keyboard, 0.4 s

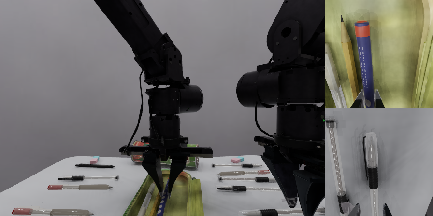R 194 148 245, 0 100 1, 11 1 -99, 22. L 4 166 322, 1 100 0, 99 -1 -17, 9. Camera 190, 0 3 100, 100 1 0

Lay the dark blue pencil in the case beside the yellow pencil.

L> f1 z13
